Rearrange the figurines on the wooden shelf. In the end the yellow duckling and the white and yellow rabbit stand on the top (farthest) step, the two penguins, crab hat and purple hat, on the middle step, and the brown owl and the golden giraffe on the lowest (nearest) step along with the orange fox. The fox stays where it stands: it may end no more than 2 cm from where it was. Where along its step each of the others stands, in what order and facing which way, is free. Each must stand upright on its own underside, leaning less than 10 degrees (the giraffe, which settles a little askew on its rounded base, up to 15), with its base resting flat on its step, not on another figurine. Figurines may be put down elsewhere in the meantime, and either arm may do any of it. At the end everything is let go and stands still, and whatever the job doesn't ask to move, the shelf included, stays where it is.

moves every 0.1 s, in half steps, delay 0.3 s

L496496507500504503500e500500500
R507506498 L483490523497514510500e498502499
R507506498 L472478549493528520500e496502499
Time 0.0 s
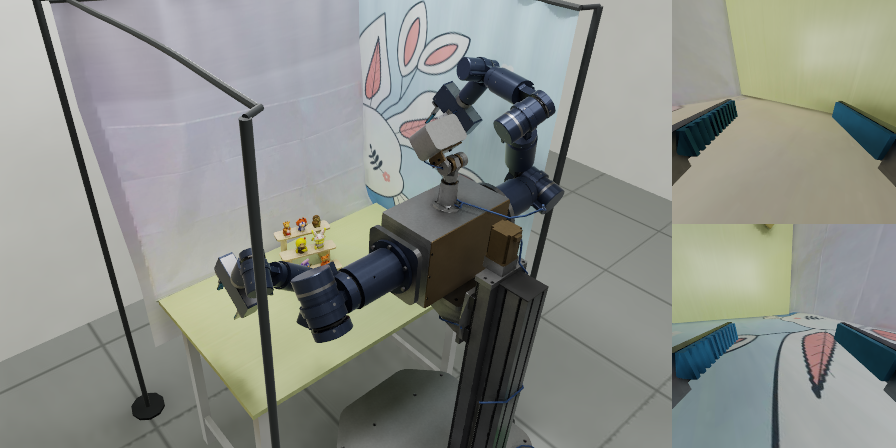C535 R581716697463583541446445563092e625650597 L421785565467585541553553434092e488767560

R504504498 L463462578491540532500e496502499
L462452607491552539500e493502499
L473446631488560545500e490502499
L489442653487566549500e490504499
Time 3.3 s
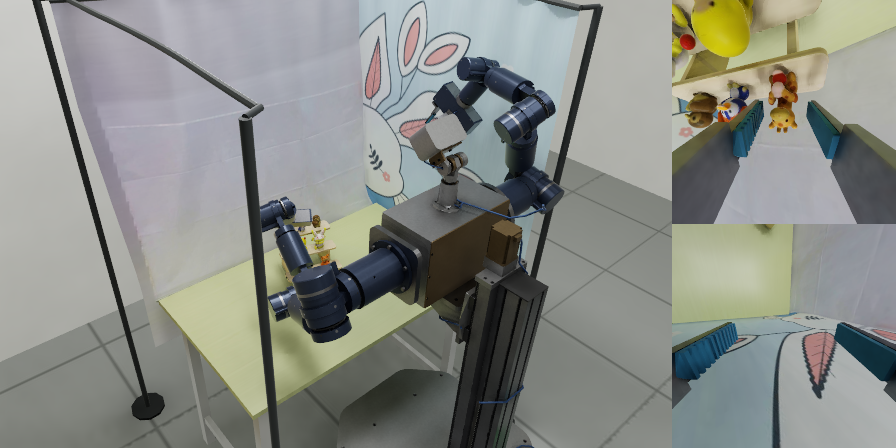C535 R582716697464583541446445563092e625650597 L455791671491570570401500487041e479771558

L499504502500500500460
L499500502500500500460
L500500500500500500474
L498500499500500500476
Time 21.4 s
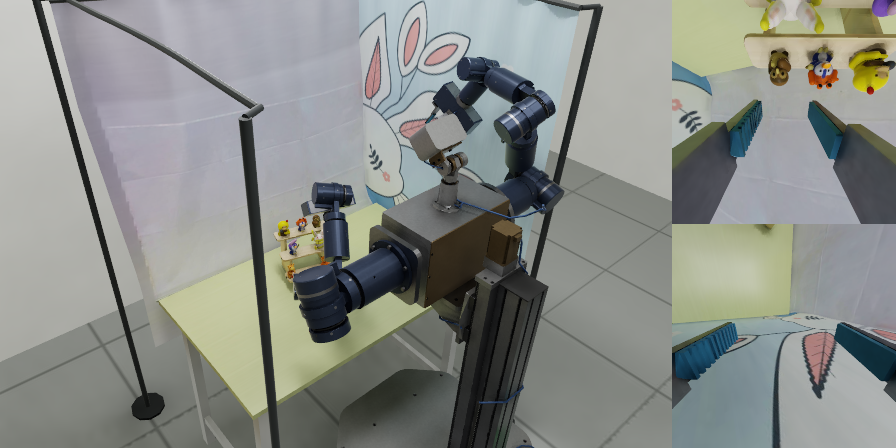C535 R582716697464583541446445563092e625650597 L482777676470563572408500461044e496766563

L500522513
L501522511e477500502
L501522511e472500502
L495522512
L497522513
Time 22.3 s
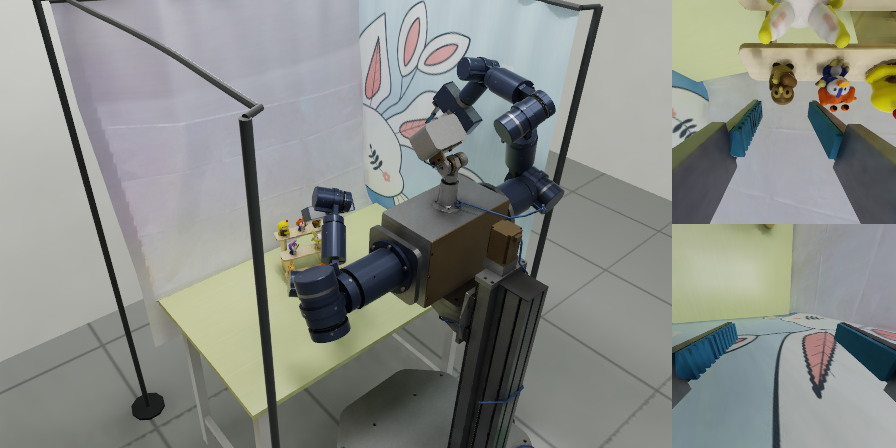C535 R582716697464583541446445563092e625650597 L481785680470563572408500461044e493767563

L494520513
L495522512
L495522512
L497514510
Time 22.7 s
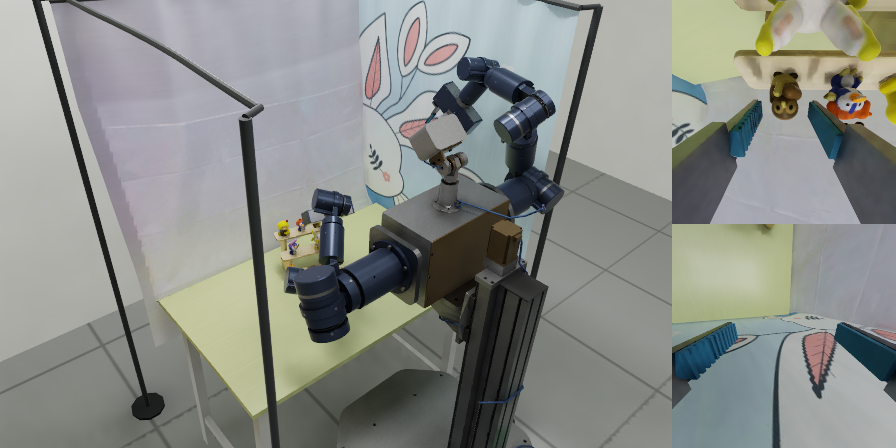C535 R582716697464583541446445563092e625650597 L481791683470563572408500461044e490766564

L496508507
L499504504500500500460e487496502
L499500502500500500460e487496502
L500498500500500500469
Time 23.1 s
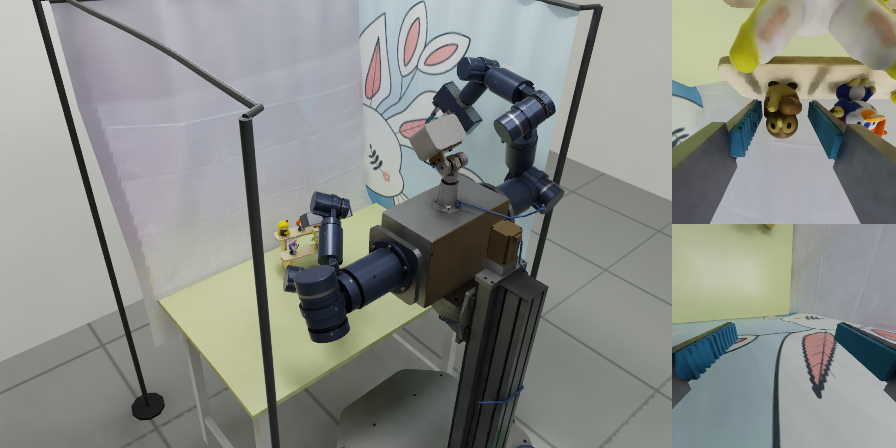C535 R582716697464583541446445563092e625650597 L479794685469563571408500461044e490765564

L500500500500500500469
L500500500500500500469
L508482475
L517464452
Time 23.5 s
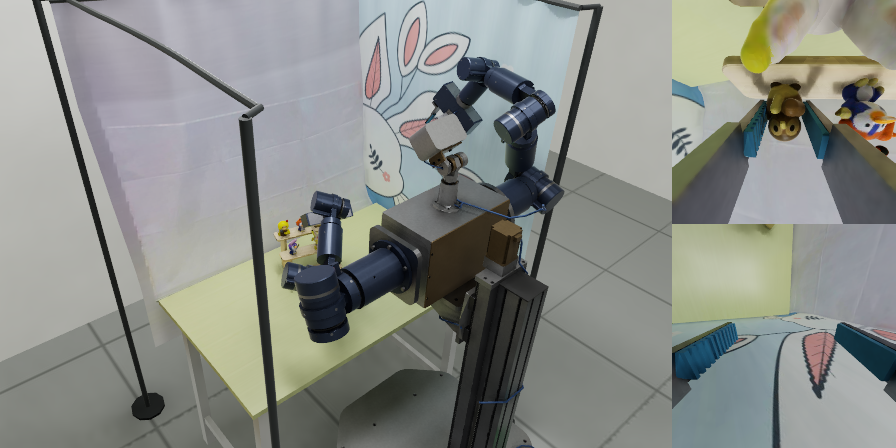C535 R582716697464583541446445563092e625650597 L480795685470563572408500461032e489765564

L514460431
L507452420
L502458426
L500464438e476514488
L500482466e478504495
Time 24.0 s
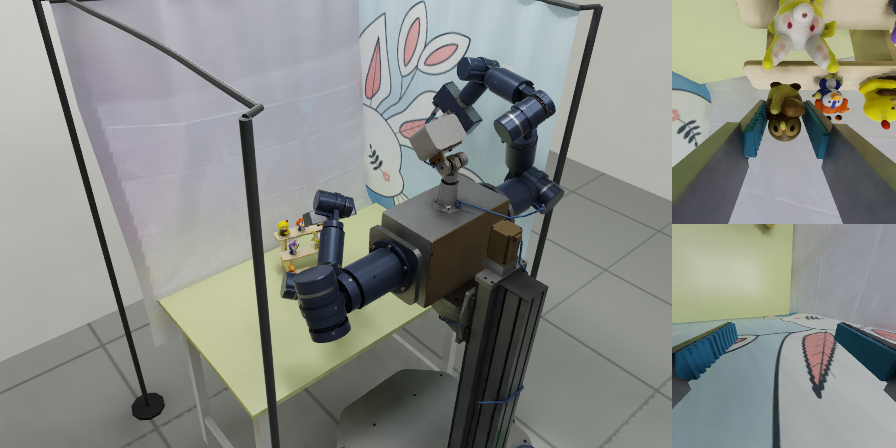C535 R582716697464583541446445563092e625650597 L483786674470562572408500461032e488770561

L499496492
hold
hold
hold
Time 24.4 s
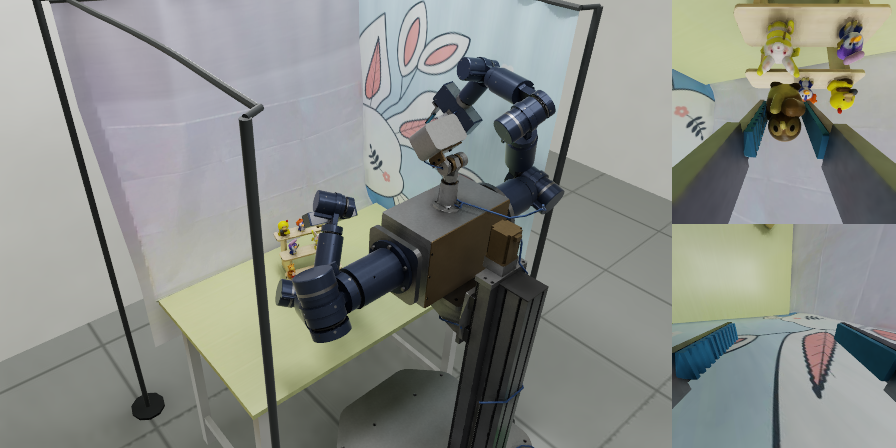C535 R582716697464583541446445563092e625650597 L483780664470563572408500461032e485774558

L498508499e502508494
L495528493501502496490e512526479
L492556485501504496490e526548457
L484578476503502497490e539562439
L478592464e548566425
L472596450e551560420
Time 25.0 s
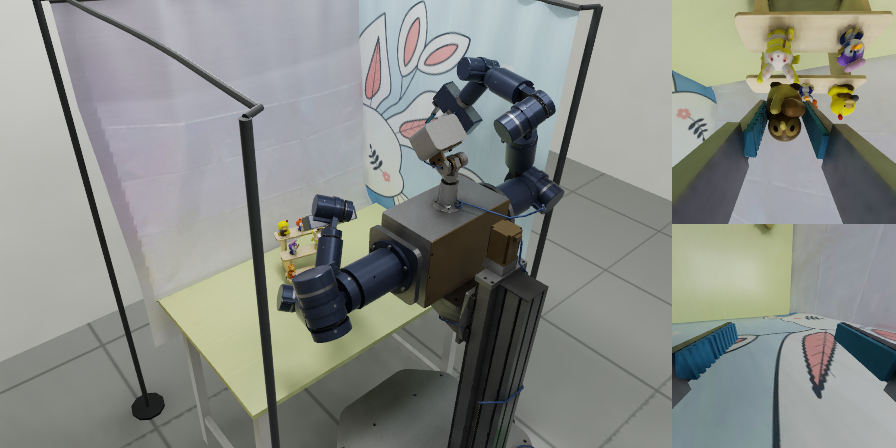C535 R582716697464583541446445563092e625650597 L483784663471563572407501462032e487777554

L470590446497496500490e549548423
L473576451496496502490e542534438
L483548467e526520459
L494520485e511508483
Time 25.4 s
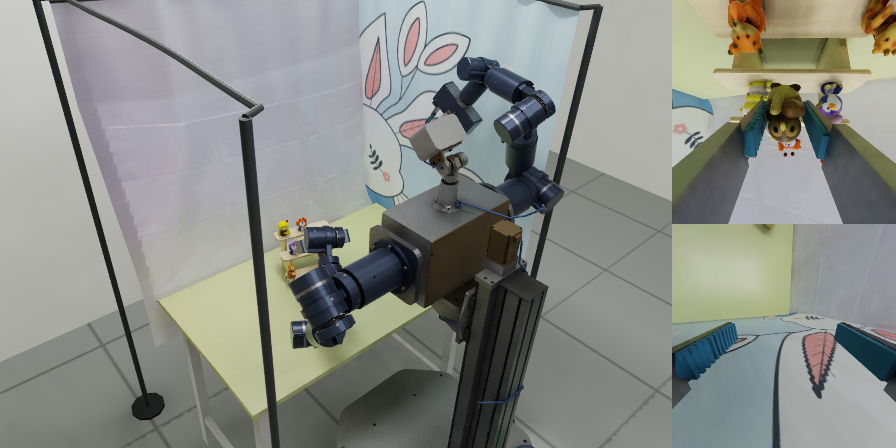C535 R582716697464583541446445563092e625650597 L477802655472562573407502463032e496789540

L500504497
hold
hold
hold
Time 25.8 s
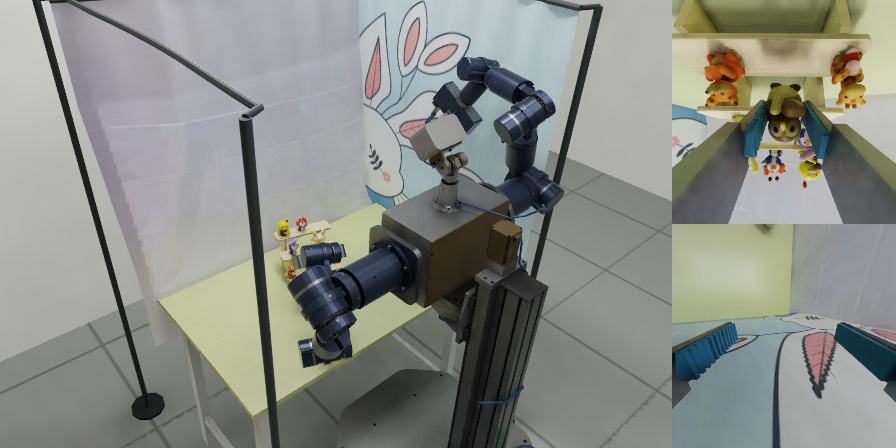C535 R582716697464583541446445563092e625650597 L475810650471563572408501462032e501793532

L500508503
L498516506
L496520507
L496520507
L498520506
L499520504
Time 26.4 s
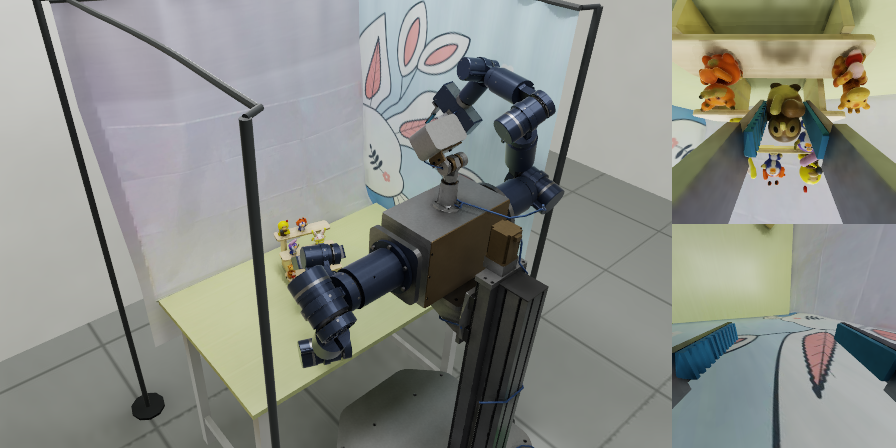C535 R582716697464583541446445563092e625650597 L474812651470563572408501462032e501794532

L499520504
L499522504
L500518503
L500512500
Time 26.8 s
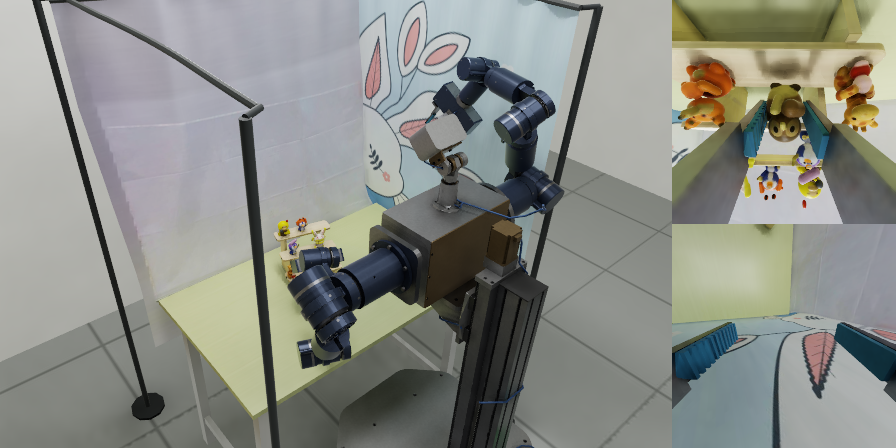C535 R582716697464583541446445563092e625650597 L473816652470563572408501461032e500794532

L500504500500498500515
L500502500500498500515
L500502500499500502510
hold
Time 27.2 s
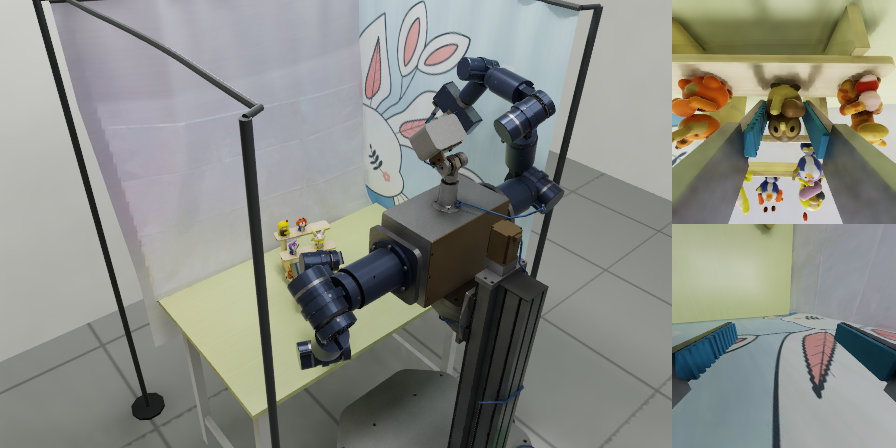C535 R582716697464583541446445563092e625650597 L473819652470563572408501461034e500794531

hold
hold
L493454505
L487408510
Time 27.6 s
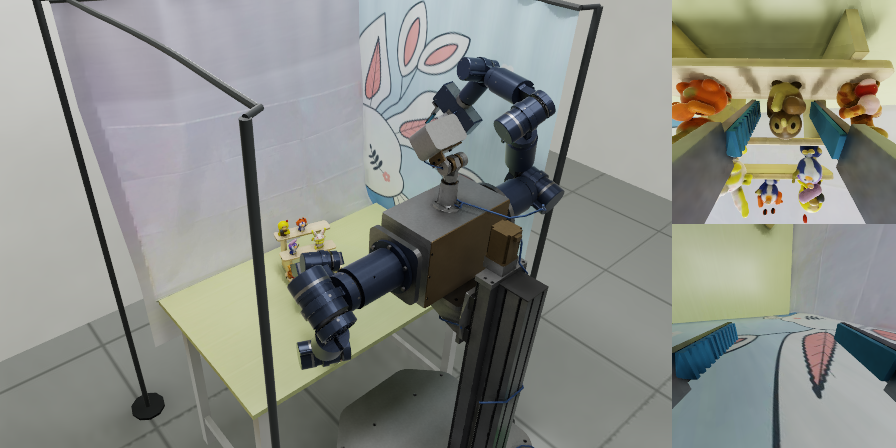C535 R582716697464583541446445563092e625650597 L473820652469563571408500461047e500794531

L519402524
L557416535
L565434541501500498522
L555448544502500501522e500462550
L531472526502500501507e488480529
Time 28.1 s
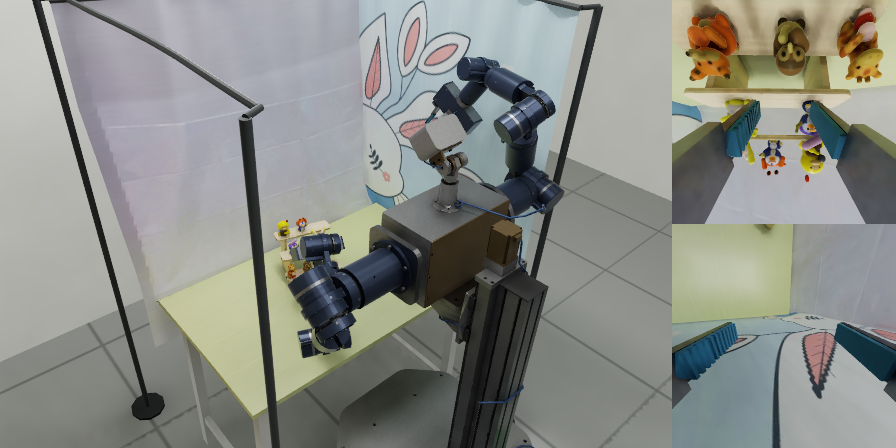C535 R582716697464583541446445563092e625650597 L475804655469563571408500460047e501789539

L506490508
hold
hold
L499508507
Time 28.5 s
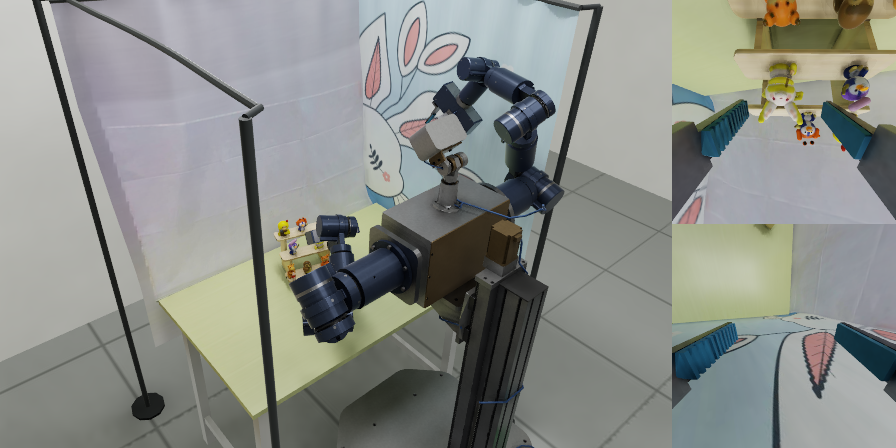C535 R582716697464583541446445563092e625650597 L485795662469562572408500461069e503783548

L498514514
L496514517
L496514517e473496511
L496516517e467496511
L491516516
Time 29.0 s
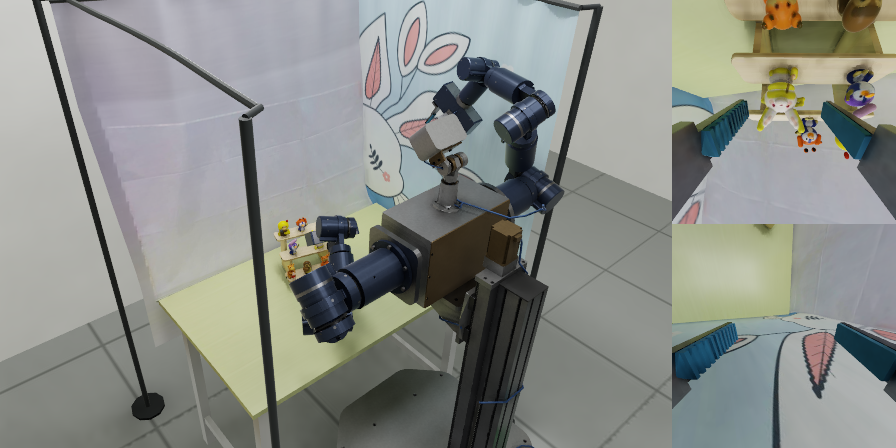C535 R582716697464583541446445563092e625650597 L484798664469563572408500461069e502783548

L493514518
L494514516
L494514516
L493516518e477492512
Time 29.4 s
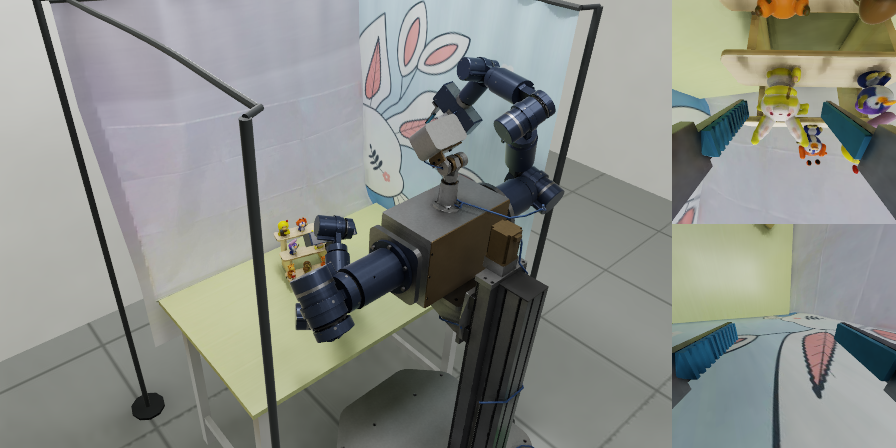C535 R582716697464583541446445563092e625650597 L483801667469563572408501460069e498782550

L494510513e475492511
L492506509
L499502504499500502460
L500500500500500500460
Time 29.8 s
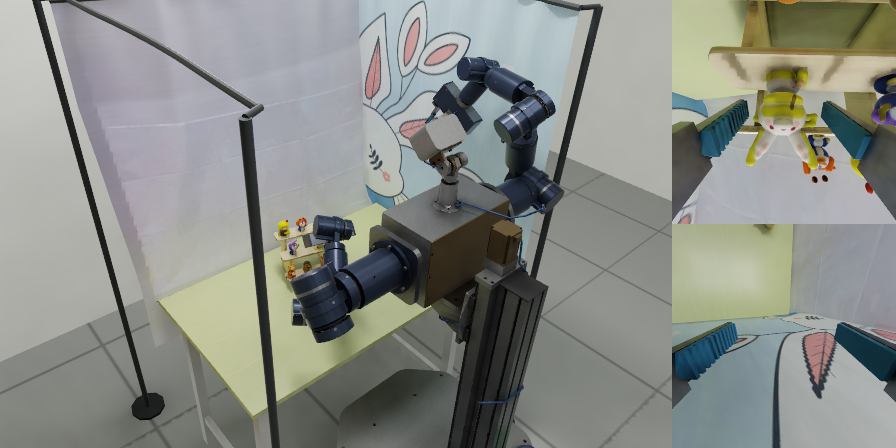C535 R582716697464583541446445563092e625650597 L482804671470563572408501460069e495781551

L500498500500500500460
L499500502500500500460
L499500502500500500460
L500500500500500500460
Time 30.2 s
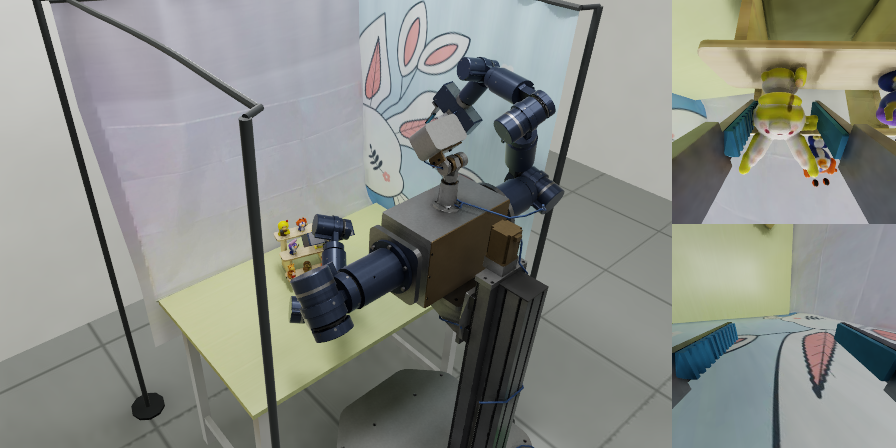C535 R582716697464583541446445563092e625650597 L481804672469563572408500460049e494780552

L508466494
L514434486
L513426519500508500490
L505432554500516500490
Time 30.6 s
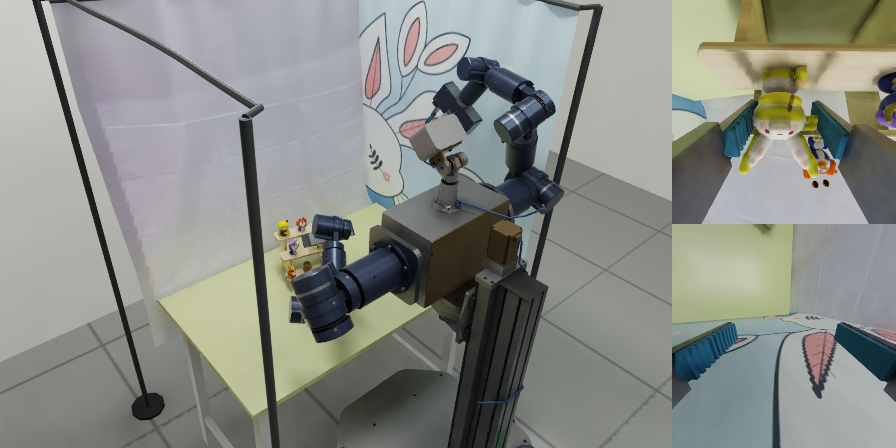C535 R582716697464583541446445563092e625650597 L481804671469563571408500460049e494779553

L499438570500518500490e458432553
L498444574500518500490e457426550
L497464544502512501490
L500486513
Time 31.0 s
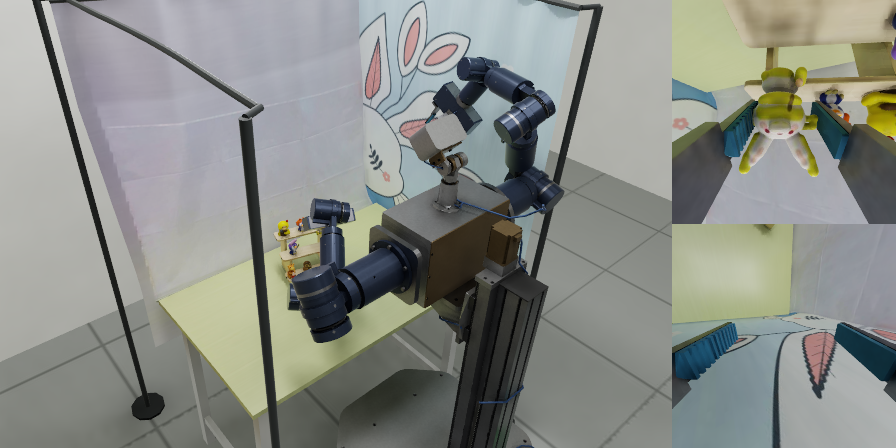C535 R582716697464583541446445563092e625650597 L483790677475564573405500467049e492772559

hold
hold
hold
L500508503
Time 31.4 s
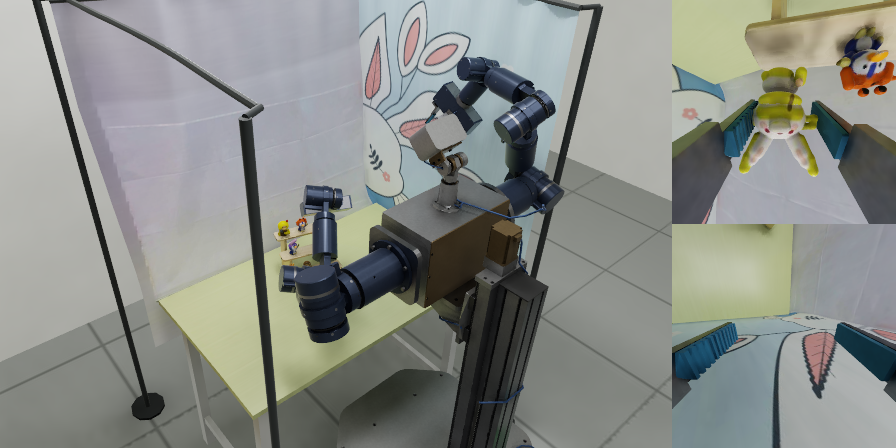C535 R582716697464583541446445563092e625650597 L483784685480563575403500474049e487764564

L498516506
L498520506
L499520504
L500522503
L500522503
L500516503e486502498
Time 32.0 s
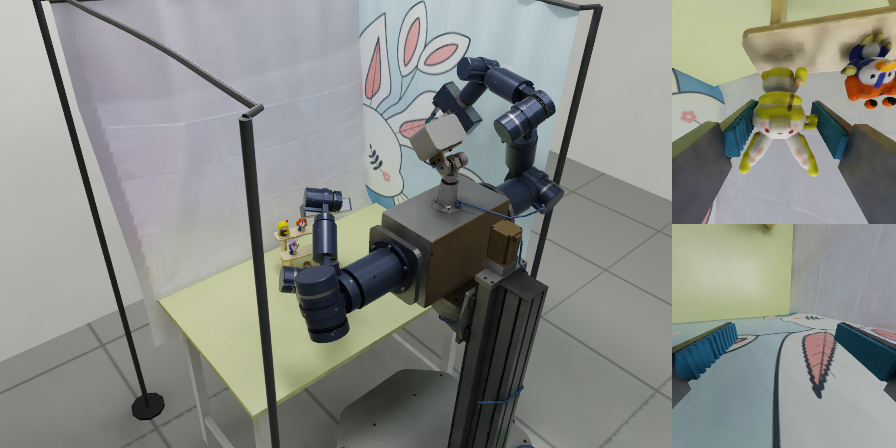C535 R582716697464583541446445563092e625650597 L483787686480563575403500474049e487765564

L500510503e483500501
L497504500500500500519
L500500500500500500519
L500500500500500500513
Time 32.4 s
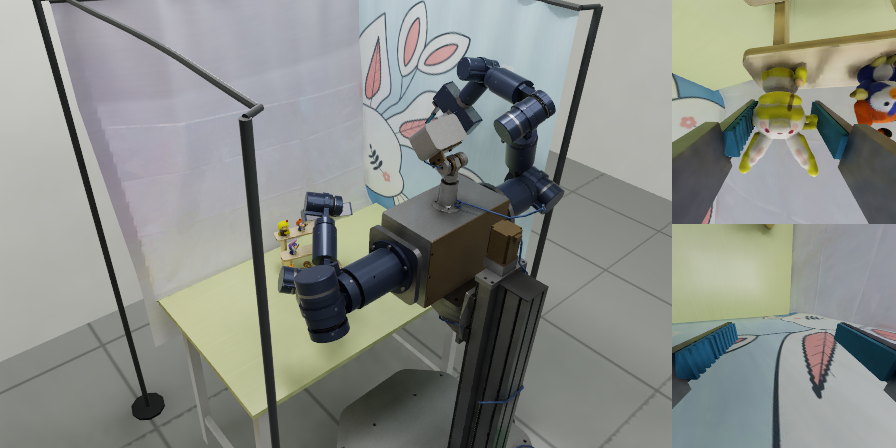C535 R582716697464583541446445563092e625650597 L483791686480563575403500474049e487766564

hold
hold
hold
L508476465
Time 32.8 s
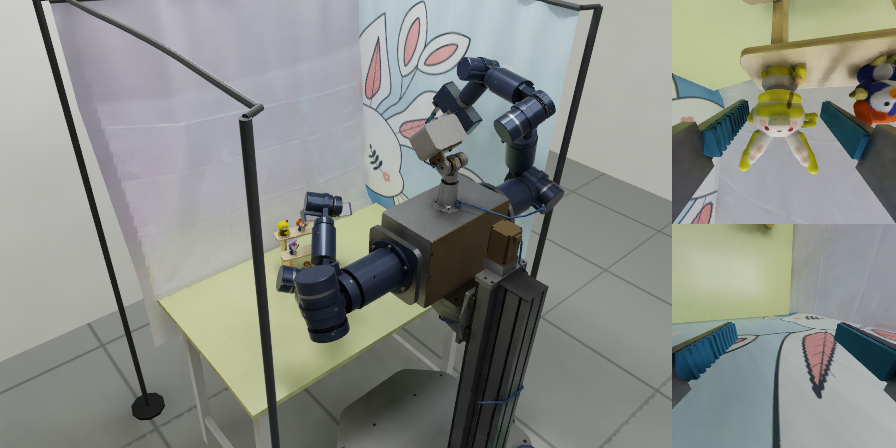C535 R582716697464583541446445563092e625650597 L483792686480563575403500474068e485766563

L515454432
L487454429494490498500
L459456437488484495500
L445454459488482495488
L440458475487480497488
L465474489491490498500e479466519
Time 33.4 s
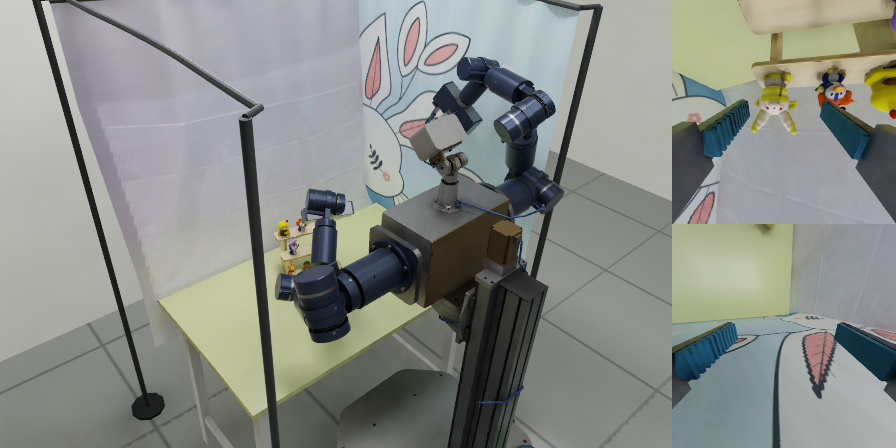C535 R582716697464583541446445563092e625650597 L483783674478565572404500471068e484769561

L491490498e485488506
hold
hold
hold
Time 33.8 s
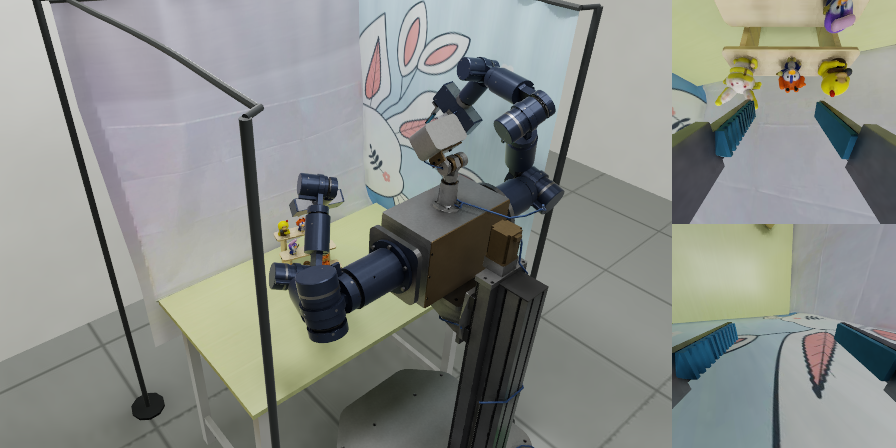C535 R582716697464583541446445563092e625650597 L473776670473571565408500461057e480762565

L496508505
L491516508
L489518509
L489520509
L491520511
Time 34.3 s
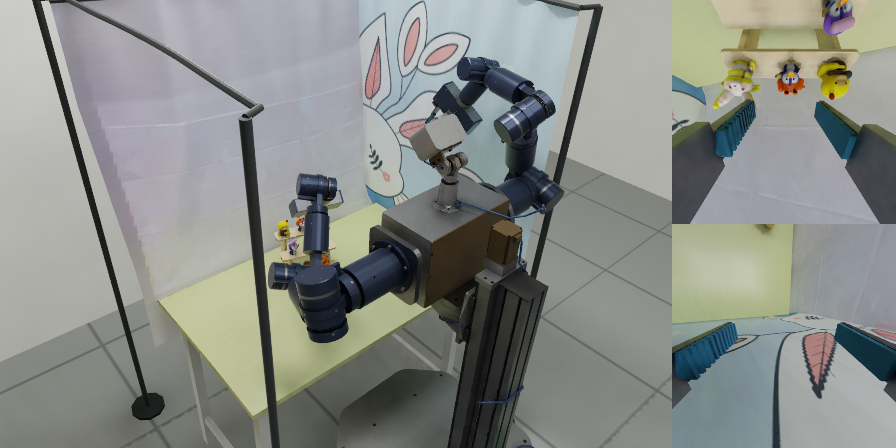C535 R582716697464583541446445563092e625650597 L473777670473571565408500461057e480762565

L491520511
L493520512
L493520512
L493520512
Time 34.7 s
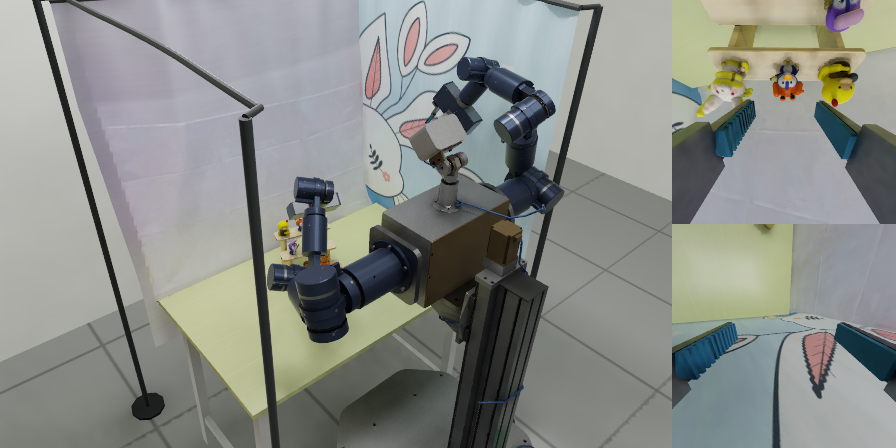C535 R582716697464583541446445563092e625650597 L470781672473571565408500461057e479763564

L493520512e488500498
L493520512e488500498
L491518514
L493518512
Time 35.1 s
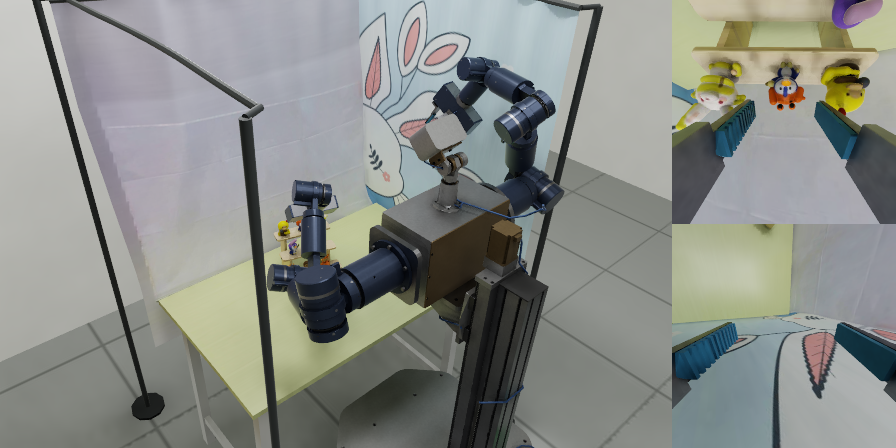C535 R582716697464583541446445563092e625650597 L469786675473571565408500461057e479763564

L494518513
L497514510
L496508507
L499502504502500501460
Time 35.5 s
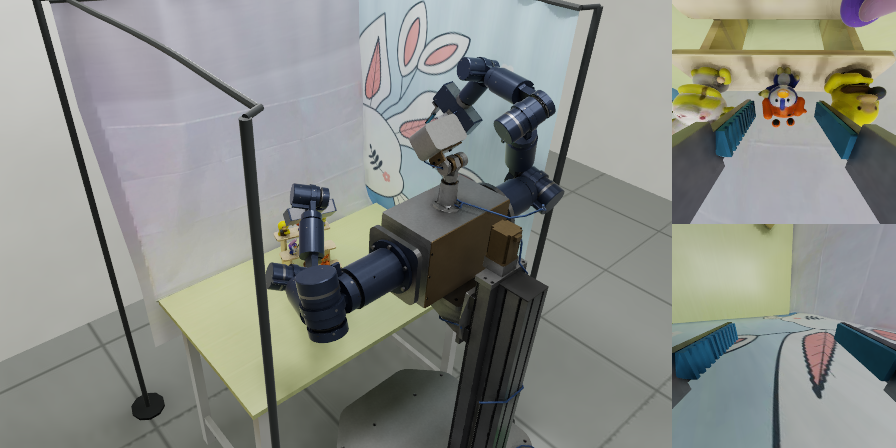C535 R582716697464583541446445563092e625650597 L467790677473571565408500461057e478763564

L499500502502500501460
L500500500500500500460
L500500500500500500460
L500500500500500500460
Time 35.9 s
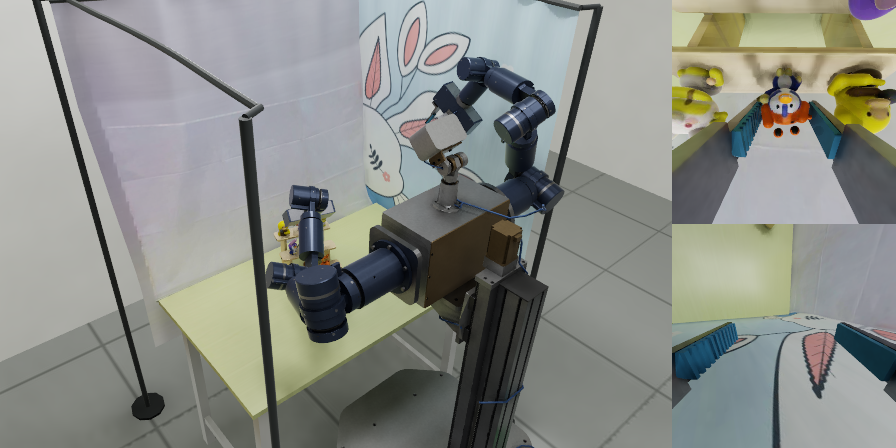C535 R582716697464583541446445563092e625650597 L466792678472571565408500461042e478763564

L506488490
L511476478
L515470470
L514468468
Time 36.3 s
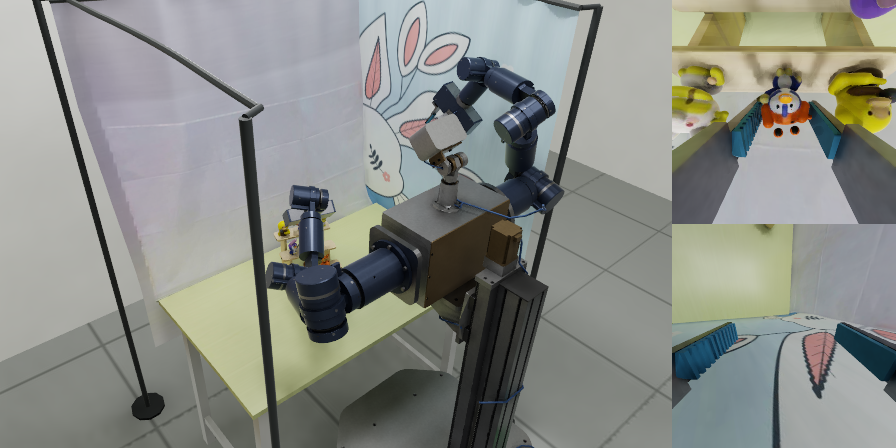C535 R582716697464583541446445563092e625650597 L467791678472570565408500461042e478763564

L515474470
L513478475
L507488485e490500499
L501498496e489498501
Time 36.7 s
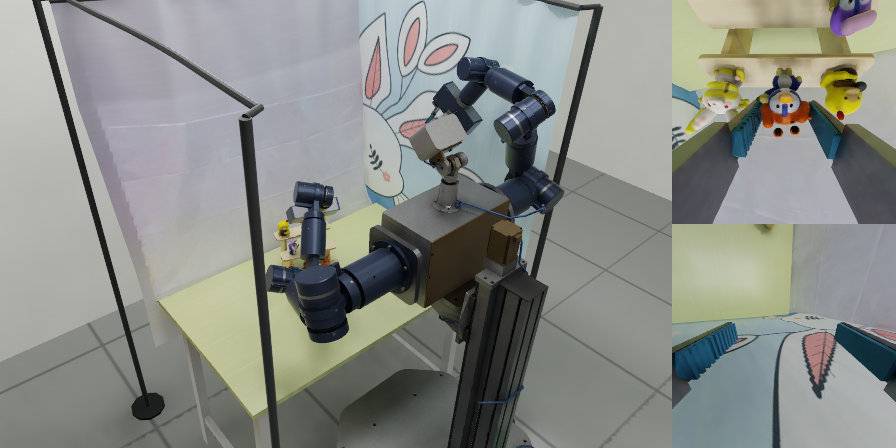C535 R582716697464583541446445563092e625650597 L470784672472570566408499462042e478764563

hold
hold
hold
L507530495e505520488
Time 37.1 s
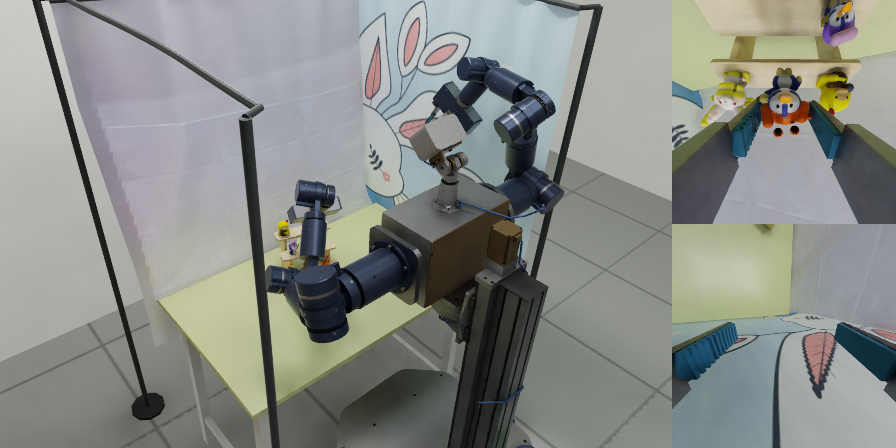C535 R582716697464583541446445563092e625650597 L472783670472571565408500461042e477765562

L523584482e516556466
L528598476e519562459
L514552486e511532478
L503512497
hold
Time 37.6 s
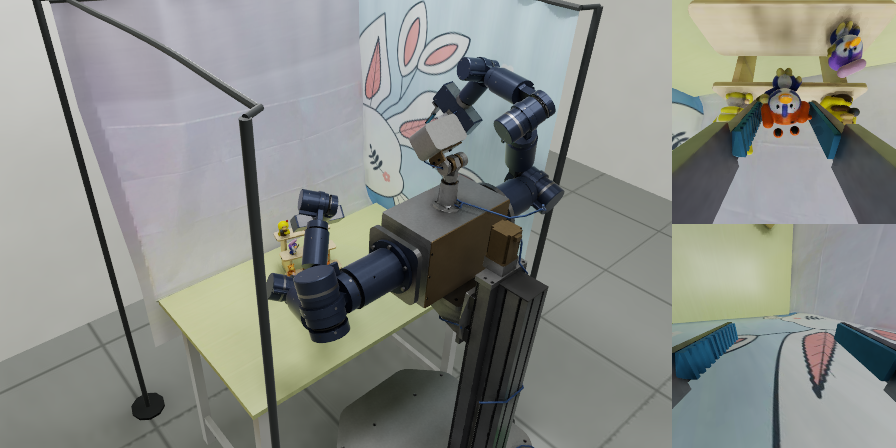C535 R582716697464583541446445563092e625650597 L474790668472570566408500461042e478770560

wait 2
L500512503
L499522504
L499528504
L497528503
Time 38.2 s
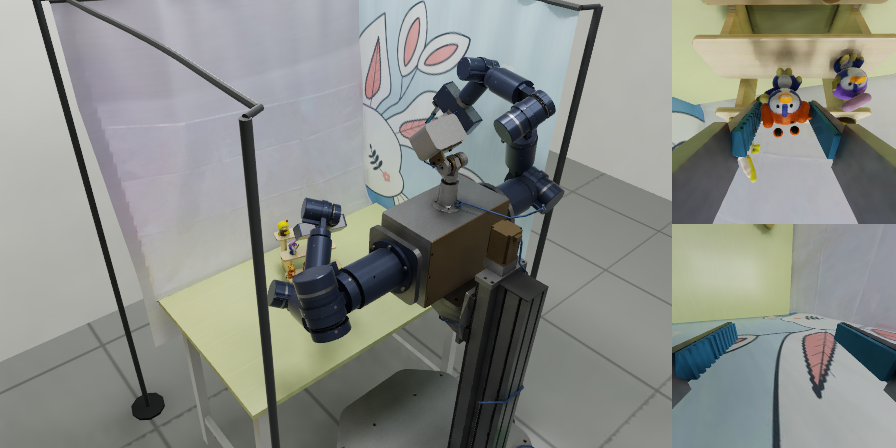C535 R582716697464583541446445563092e625650597 L476797667472571565408500461042e480774557

L500520500
L500512500
L500506500500498500514
L500502500500498500514
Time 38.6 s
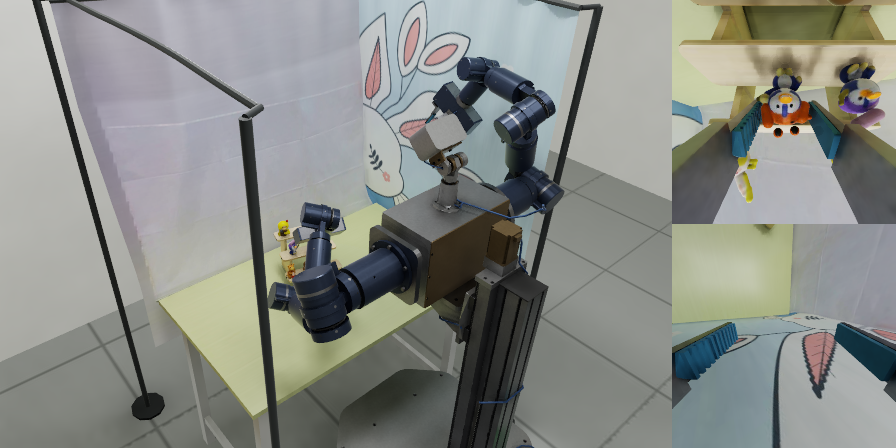C535 R582716697464583541446445563092e625650597 L475802668473571565408500461042e480775556

L500500500500500500511
hold
hold
hold
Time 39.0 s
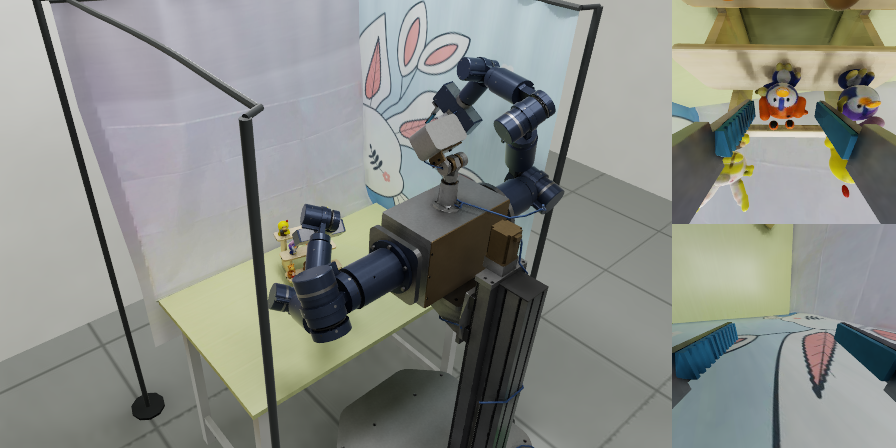C535 R582716697464583541446445563092e625650597 L475803667472571565408500460057e480776555

L509486484
L517470467
L522460453
L525452443
L525452440
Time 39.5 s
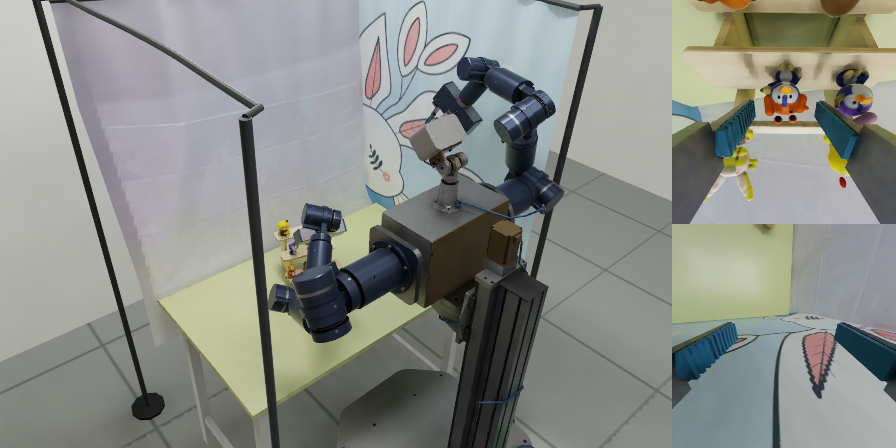C535 R582716697464583541446445563092e625650597 L476801665472570565408500461057e480777555

L525452440
L520460446500500500535
L516466456500500500535
L509482476500500500518
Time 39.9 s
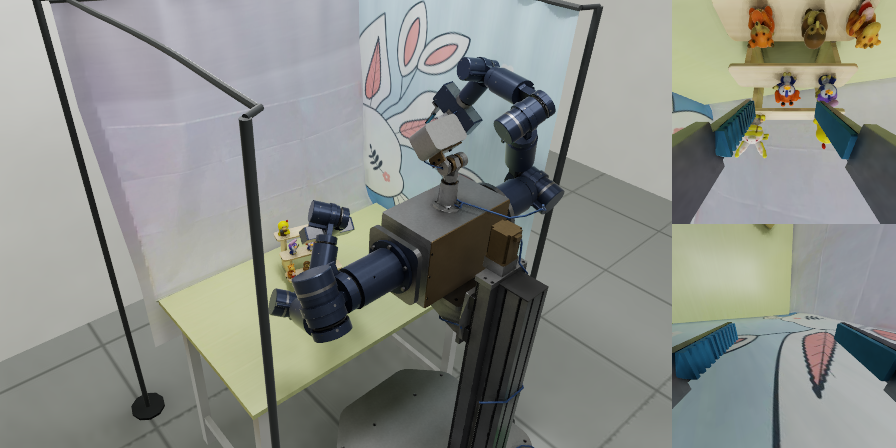C535 R582716697464583541446445563092e625650597 L482791653472570565408500461057e481778553

L502496494
hold
hold
hold
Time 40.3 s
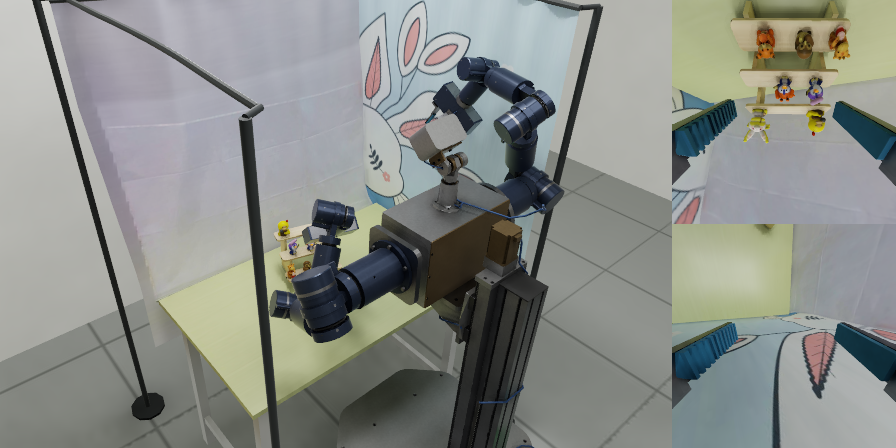C535 R582716697464583541446445563092e625650597 L484785646472570565408500461092e481779553

hold
hold
hold
hold
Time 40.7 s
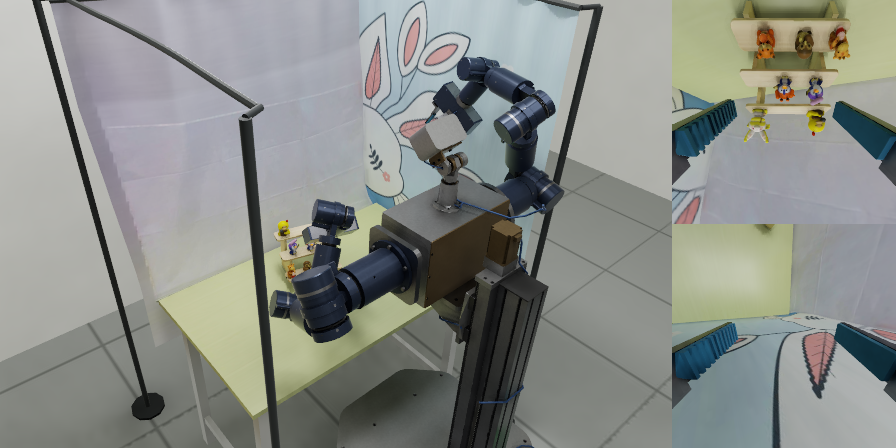C535 R582716697464583541446445563092e625650597 L484785646472570565408500461092e481779553

hold
hold
hold
hold
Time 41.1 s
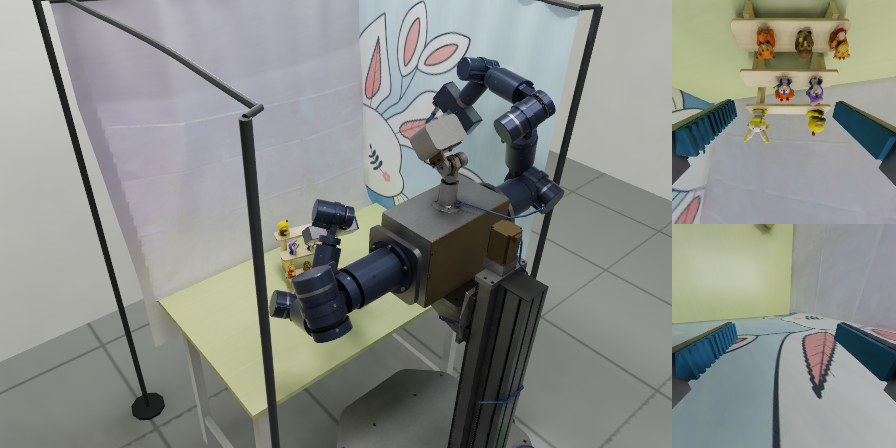C535 R582716697464583541446445563092e625650597 L484785646472570565408500461092e481779553

hold
hold
hold
hold
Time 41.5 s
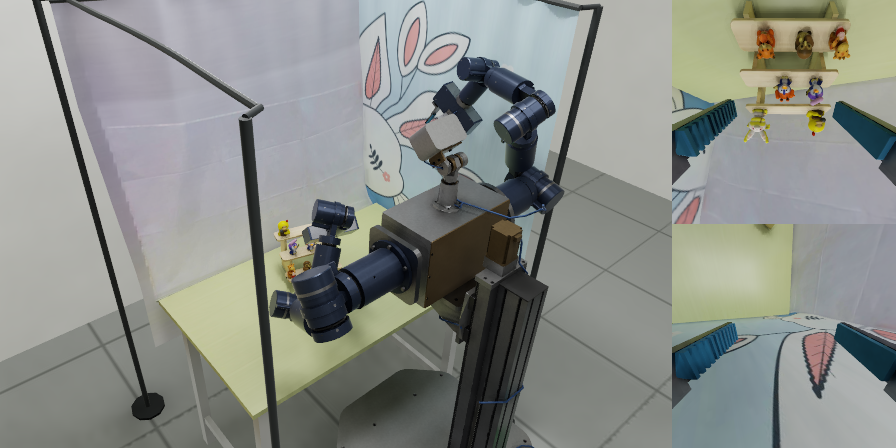C535 R582716697464583541446445563092e625650597 L484785646472570565408500461092e481779553

done
